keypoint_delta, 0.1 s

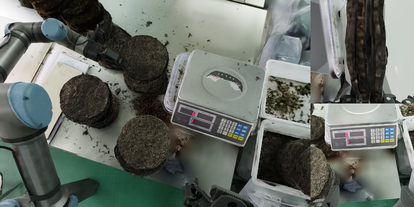R 154 652 -69, 19 87 45, 93 -1 -37, 88. L -126 884 394, 91 12 -39, 11 -99 -5, 29. Camera 1152, 0 97 25, 100 0 0

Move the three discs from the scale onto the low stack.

R500500500 L488555509498539504502482502
